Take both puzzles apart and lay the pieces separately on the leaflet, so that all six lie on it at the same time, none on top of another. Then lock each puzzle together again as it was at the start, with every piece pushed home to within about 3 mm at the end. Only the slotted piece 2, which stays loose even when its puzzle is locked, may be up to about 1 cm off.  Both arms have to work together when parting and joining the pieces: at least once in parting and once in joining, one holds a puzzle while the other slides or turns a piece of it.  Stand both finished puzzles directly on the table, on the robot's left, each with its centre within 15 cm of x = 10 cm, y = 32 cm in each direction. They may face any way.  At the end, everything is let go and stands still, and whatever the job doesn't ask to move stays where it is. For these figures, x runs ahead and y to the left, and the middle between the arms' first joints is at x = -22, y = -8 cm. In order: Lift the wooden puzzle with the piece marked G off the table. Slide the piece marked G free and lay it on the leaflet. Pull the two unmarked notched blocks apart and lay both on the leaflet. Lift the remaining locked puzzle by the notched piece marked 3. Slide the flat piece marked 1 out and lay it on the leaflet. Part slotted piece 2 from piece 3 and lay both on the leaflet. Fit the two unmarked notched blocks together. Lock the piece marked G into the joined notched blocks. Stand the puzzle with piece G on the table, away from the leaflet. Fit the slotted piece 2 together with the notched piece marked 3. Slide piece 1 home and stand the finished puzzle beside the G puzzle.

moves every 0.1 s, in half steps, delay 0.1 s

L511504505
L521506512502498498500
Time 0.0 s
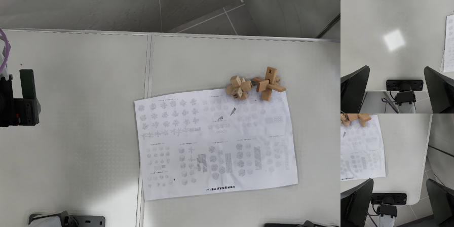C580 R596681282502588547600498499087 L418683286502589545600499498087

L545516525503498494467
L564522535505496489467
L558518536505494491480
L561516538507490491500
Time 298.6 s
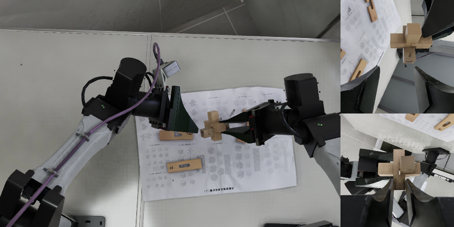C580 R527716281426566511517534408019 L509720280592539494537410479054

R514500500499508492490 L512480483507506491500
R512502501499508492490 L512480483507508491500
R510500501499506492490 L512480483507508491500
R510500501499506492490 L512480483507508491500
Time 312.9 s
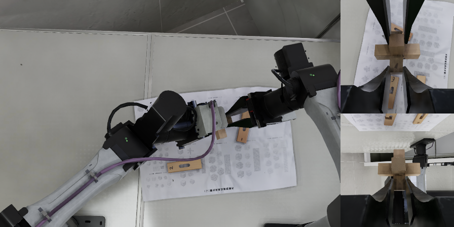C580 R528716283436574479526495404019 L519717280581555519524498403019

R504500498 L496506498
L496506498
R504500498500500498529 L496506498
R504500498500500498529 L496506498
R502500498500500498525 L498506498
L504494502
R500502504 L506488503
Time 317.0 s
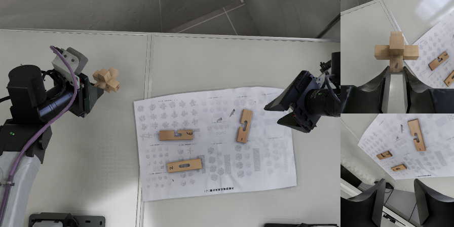C580 R558717290458588522570547446047 L450714304554556563584473452019

R545494543544494475500 L444516486488482483490
R551496543547494473500 L424520488486476481490
R543492540542496475500 L448518488488482485490
R545490541544496475500 L454518487490484483490
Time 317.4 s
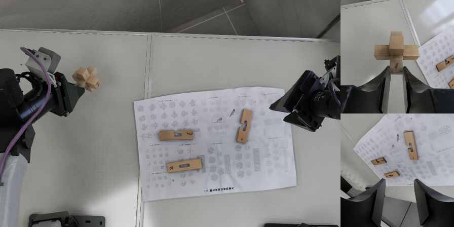C580 R562718291463588529576547455047 L438715304547555568588469464019

R547488545543496473500 L448522486490482481490
R553490546547496471500 L426526486490474481490
R545488545542498475500 L451518489492482483490
R547486545543498473500 L455522491494484483490
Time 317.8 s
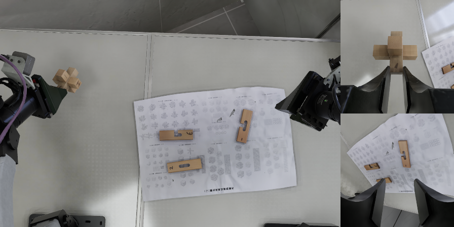C580 R566718292468587537581546464047 L427717303540556573590464478019

R549484547545498471500 L449526492494482481490
R556482548547498467500 L429532492494476479490
R547478547541500473500 L451526497496484482490
R550476549543500471500 L454528499498484482490
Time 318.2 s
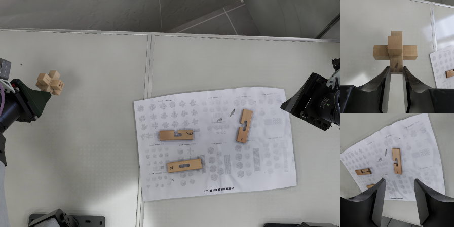C580 R570719294473586544587542472047 L416720301534556576590458491019

R554478548545500469500 L447530498498482482490
R560478548546500465500 L427534494498474480490
R566472551550500460500 L423542492498472478490
R568468555552500458500 L433542493498476478490
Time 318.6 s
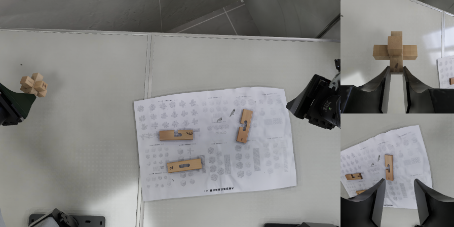C580 R574720295479583551592535481047 L405724300526555579588453504019

R564466551550502462500 L449538496500480480490
R568462553550502460500 L468540498498486480490
R568460553550504460500 L482540498498492480490
R566458551548504460500 L486540500496494480490
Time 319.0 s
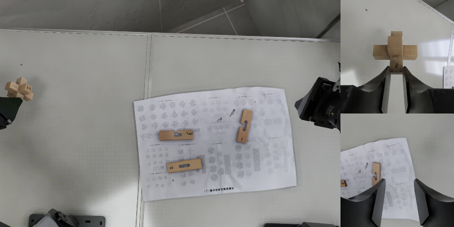C580 R580720297487579560596524488047 L397729299521556580584448514019

R553458546543506467500 L494532499498498484490
R551454547541508469500 L500528498498500484490
R549454545539508472500 L506526499498500486490
R551454541539508472500 L508528499496500486490
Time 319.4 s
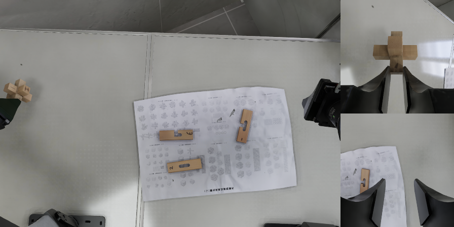C580 R584720298494575566599515493047 L396732299521557580582446517019

R551454539539508474500 L508528497496502486490
R547454539538510476500 L508526497496502486490
R545452539536510476500 L508526497496502486490
R545450539536510476500 L508524497496502486490
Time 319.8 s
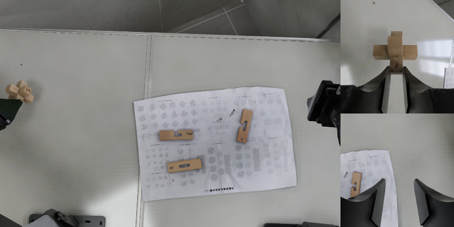C580 R587720299498572569600508495047 L396735298522558578581444518019

R540452536534510480500 L508520499499502488490
R536454532532512484500 L506516499499502490490
R532454531531512487500 L506512499501502490490
R530454531529512489500 L506512499501502490490
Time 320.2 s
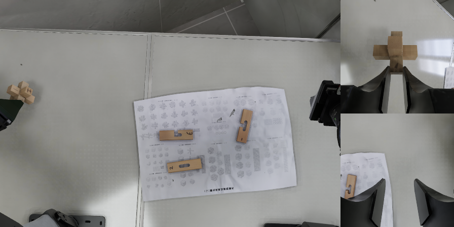C580 R588720300500570571600504496047 L396736298523559578581444519019

R530454531529512489500 L506512499501502490490
R528454531529512489500 L506512499501502490490
R527454529529512489500 L506512499501502490490
R527454529527512491500 L506510497501500492490
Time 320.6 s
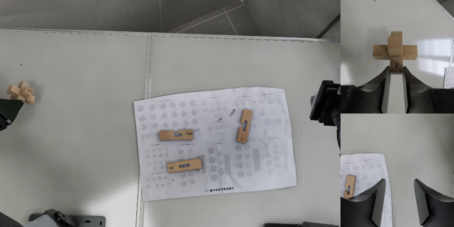C580 R588720300500570572600504496047 L396736298524558578580442518019

R527456529527512491500 L506504497
R527456529527512491500 L504502500
R527456529527512491500
R525456529527512491500
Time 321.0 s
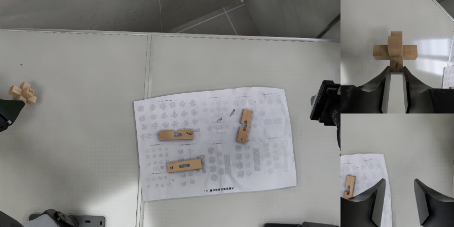C580 R589720300501570572600504496047 L397737298525557578579441518019

R525456529527512491500
R523458528525510491500
R521462526523510493500
R519464526523510493500
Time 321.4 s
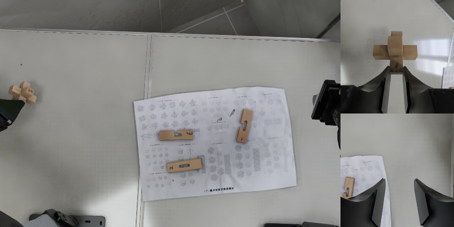C580 R589719300502568573600502495047 L397737299525557578578441518019

R519464526523510493500
R519464526523508493500
R517464526523508493500
R517464526523508493500
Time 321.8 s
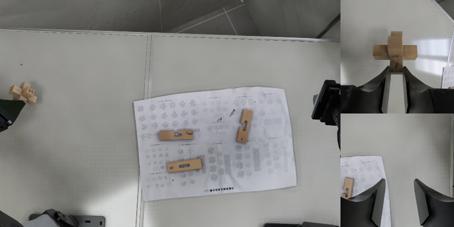C580 R590719300503568573600502494047 L397737298525557578578440518019

R517464526521508494500
R517464526521508494500
R517464526521508494500
R517464526521508494500
R517464526521508494500
R500500500500500500500
R500500500
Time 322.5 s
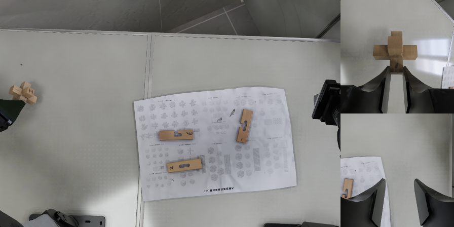C580 R590718301504567574600501493047 L397737298525557578578440518019

hold
hold
R499496506
R501494508
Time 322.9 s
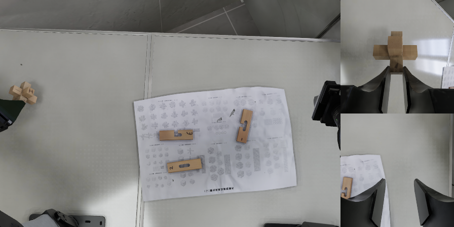C580 R590719300504569572600501493047 L397737298525557578578440518019

R501494508
R501494508
R499494508
R499494508
R499494508
R499494508
R499494508
R499494508
R499494508
R499494508
R499494508
R499494506
R499494506
R499494506
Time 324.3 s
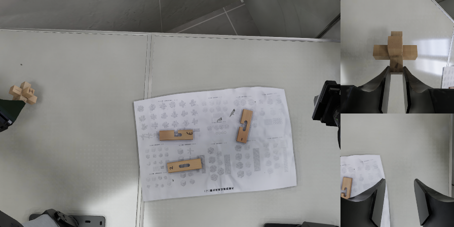C580 R590719300504569573600501493047 L397737298525557578578440518019

R501494506
R500496504
R500498502
R500500500500500500500
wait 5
R500496502502500500500
R503494506504502500500
R503486510508502497500
R506482513512504497500
R508478515514504496500
R506480513512504497500
R507478511512504497500
R507478511514506496500
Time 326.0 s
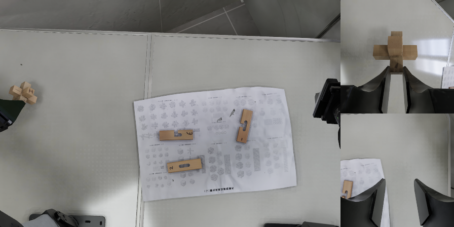C580 R591718302504566575600501494047 L397737298525557578578440518019

R508476513516506496500
R509476511514506496500
R509480507512506497500
R508484501510506497500
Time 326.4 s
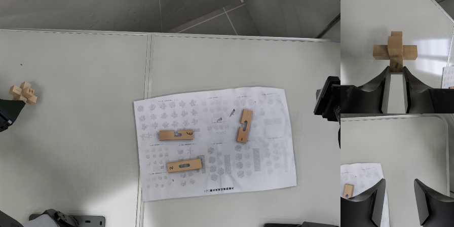C580 R591716303504563577600501494047 L397737298525557578578440518019

R508486501508506497500
R508488499508506497500
R508488497506506497500
R508490497506506497500
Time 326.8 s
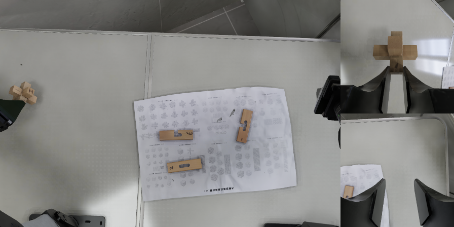C580 R591715304505562578600501493047 L397737298525557578578440518019

R508490497506506497500
R508490497506506497500
R508490497506506497500
R508490497506506497500
R508490497506506497500
R506492497506506497500
R504496496
R502506496
R501512494
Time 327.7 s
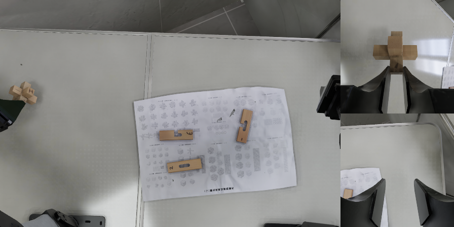C580 R592712304507559580600499491047 L397737298525557578578440518019

R499514494
R499514494
R497514494 L500502500
R497514494 L502506500498500498490
R497514494 L502514498496500496490
R499514494 L502520498493500495490
R499514494 L504526498491500493490
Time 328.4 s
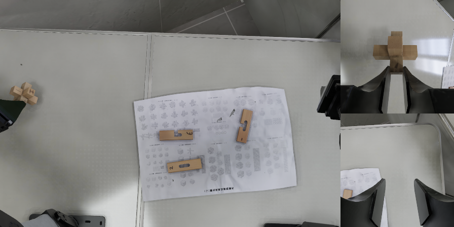C580 R592713304508559580600499491047 L397739298526558577577439519019

R497510494 L504524498493500493490
R498508496 L502516498495500494490
R498508496 L502512498496500496490
R500506496 L502512498496500496490
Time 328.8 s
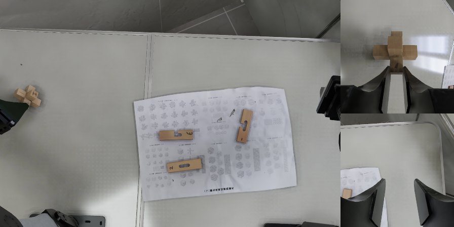C580 R592713304508560580600499491047 L398742298528560575575438522019

R500506496 L502512498
R500506496 L502512498496500496490
R498508496 L502512498
R498508496 L502510498496500496490
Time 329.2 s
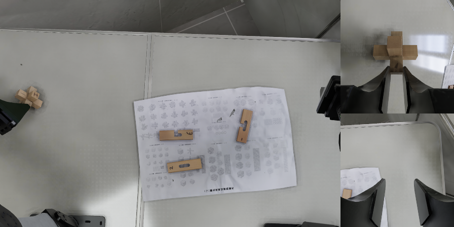C580 R592713304508560580600499491047 L398744297529561574574437523019

R498506496 L502510498
R498504498 L502506500
R498504498
R498504498
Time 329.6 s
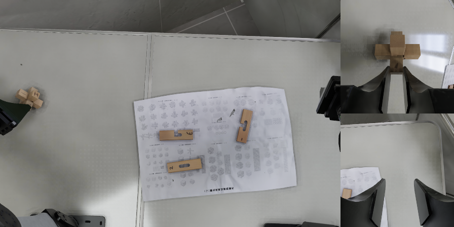C580 R592714304508560580600499491047 L398745297530561574574436523019

R500504498
R500504498 L500504500
R500504498 L500504500
R498504498
R498504498
R500504498
R500504498
R500504498
R498504498
R498504498
R498504498 L500502498498500500530
R500504498 L500502498498500500530
R500504498 L500502498498500500526
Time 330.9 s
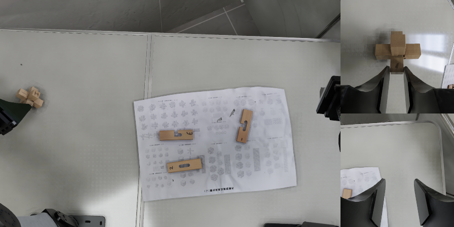C580 R592714304508560580600499491047 L398746297530561573573436523047

R500504498 L500496500
R500504498 L500492500
R500504498 L500492500
L500492500
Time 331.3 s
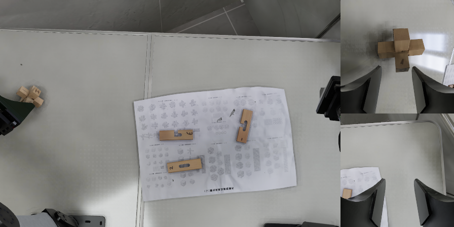C580 R592714304508560580600500491047 L398746297530561573573436524048

L498488496
L495484491
L492474479
L484462468
L490450465507506505500
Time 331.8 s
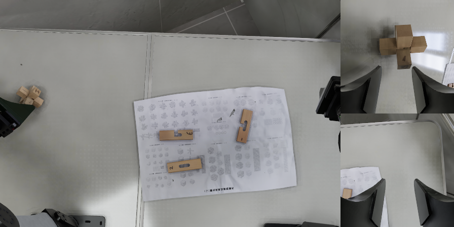C580 R592714304508560580600500491047 L397747294531563571571435527048

L499436470511512511500
L525434485518524514500
L548438495522534516500
R492502499500496500500 L569446506526542517500
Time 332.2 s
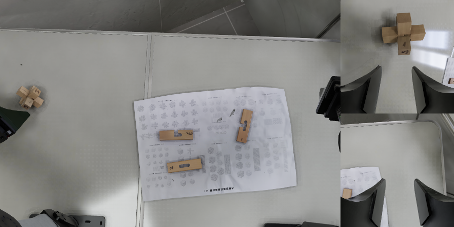C580 R592714304508560580600500491047 L397742290530563571576439521048

R486502498500492500500 L588450514528548519500
R465502496500480500500 L600454515530552519500
R445500496502468500500 L604462511532552517500
R421502493504454502500 L601468507532550517500
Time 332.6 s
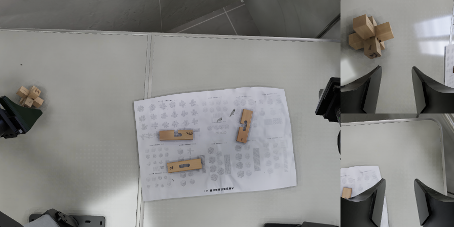C580 R591715303506560579600500493047 L410738293541559569584445497048

R404504490506442501500 L601468507534550516500
R396502487508436501500 L598464509538550518500
R392498486510434501500 L594462512542550517500
R390498484512432501500 L594464512544550515500
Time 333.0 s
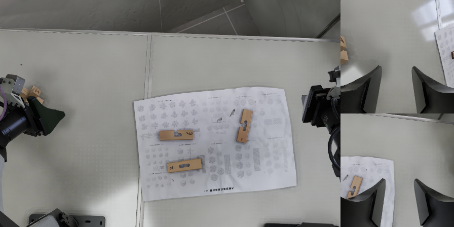C580 R578717300486560579599500517047 L425736293554556563583452471048

R389498482512432503500 L596464510546550513500
R391500478514432502500 L597466507546550513500
R392498474514432502500 L597464505547548511500
R392498468517432504500 L597464503549548511500
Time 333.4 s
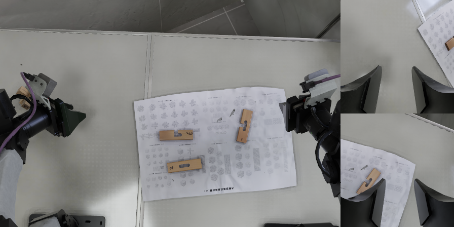C580 R564719297464557574590500544047 L440735293565552555575462446048

R394496468519434504500 L597466501549548509500
R421494475515450504500 L567466503541536506500
R422494472515450504500 L566468501541536504500
R418496469517446506500 L574468498542538501500
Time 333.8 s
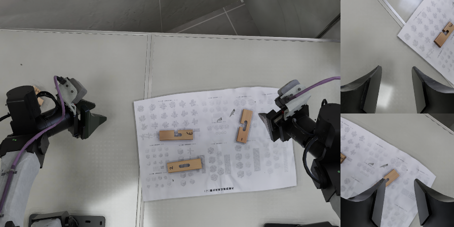C580 R553720293447553566578499563047 L452734293573548549565473429048

R428498472515454504500 L564470497538532500500
R426502466515450506500 L572470492540536500500
R422502464517448506500 L576470492542538499500
R432502467513454507500 L564472493538532498500
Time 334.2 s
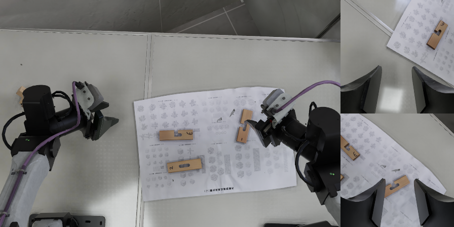C580 R544721289434549558564496576047 L462734292580544541552483416048

R425506462513450507500 L571474488540536496500
R423510458513448509500 L575478486540538496500
R434514463511454507500 L563480489536532496500
R431516455511452507500 L571482484536536494500
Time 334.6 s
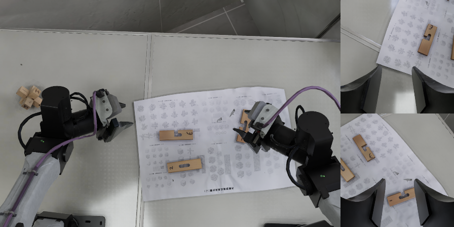C580 R535723284423544546549493587047 L473733289586540532537494407048

R428514454515448508500 L574484482540538494500
R437510459511454507500 L563484483533532492500
R436514453511452509500 L566486477533534492500
R432514447515448510500 L568484476537536490500
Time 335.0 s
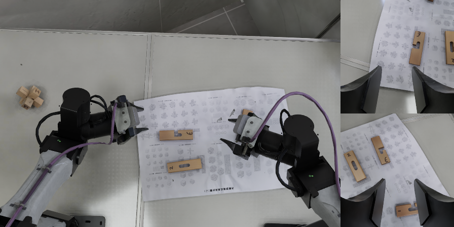C580 R527725280416541535534489594047 L481734287590536524524503403048

R420522432515440512500 L570498474533536490500
R419526426516436514500 L565508471525536491500
R426522432516440516500 L540514479517524494500
R437518439514446517500 L525512487511518495500
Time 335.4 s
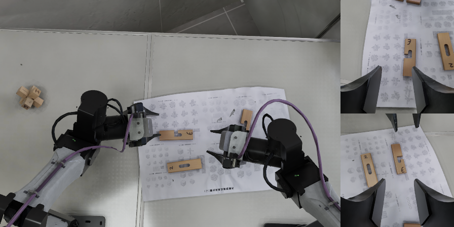C580 R517730271408536515510485598047 L490738283593535512510509401048

R450512449511456513500 L517502492511512495500
R463514458507464509500 L513496492509510495500
R474520463503470508500 L513488494511510493500
R480526466498474504500 L511486495511508493500
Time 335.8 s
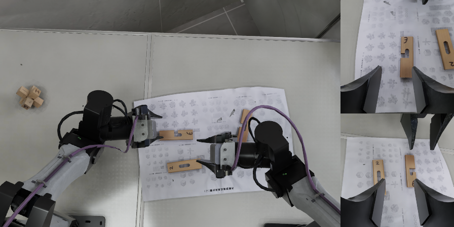C580 R511732267405532504497481598047 L491741283593536510508508401048

R482528466496476502500 L511486495509508493500
R485518470496480502500 L511484495509508493500
R487518471496482502500 L511486493509508493500
R491520475494484501500 L511484493509508493500
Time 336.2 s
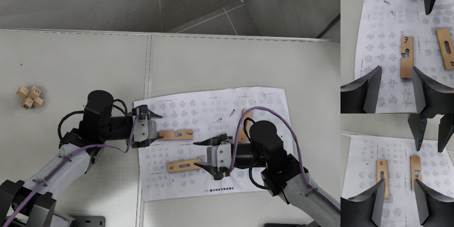C580 R510735266405532500494482598047 L491741283593536510508508401048

R493526473492484499500 L511484495511508493500
R493528473490484499500 L511484493509508493500
R493522473492486499500 L511484493509508493500
R493518475492486501500 L511484493509508493500
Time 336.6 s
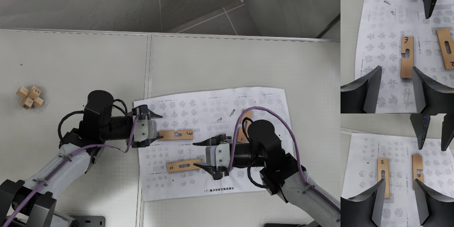C580 R510737265406533498493484598047 L491741283593536510508508401048

R493512475494486501500 L511484493509508493500
R493512475494486501500 L511484493509508493500
R493512475494486501500 L511484493509508493500
R493512475494486501500 L511484493509508493500
R493512475494486501500 L509486493509508495500
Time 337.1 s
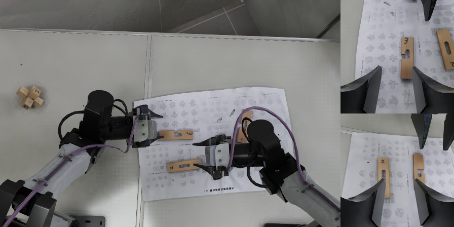C580 R510737265406533498493484598047 L492740283593534510507510401048

R493512475494486501500 L505490493506506495500
R493512475494486501500 L502494496504504498500
R496510478496488500500 L500494498
R496504486496492500500 L500496498
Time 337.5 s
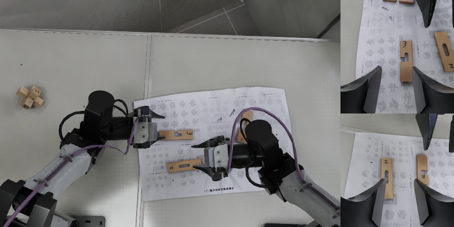C580 R509739263406533494489485598047 L492740282594533508505511401048

R499502492
R499504494
R500504496
R500504496
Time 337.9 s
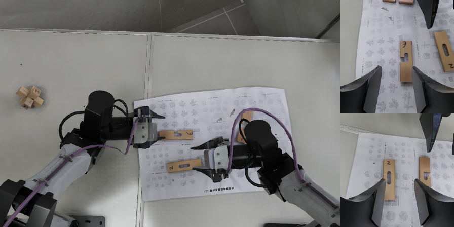C580 R509739263406532493488485598047 L492740282594533508504512401048

R500502496
hold
hold
hold
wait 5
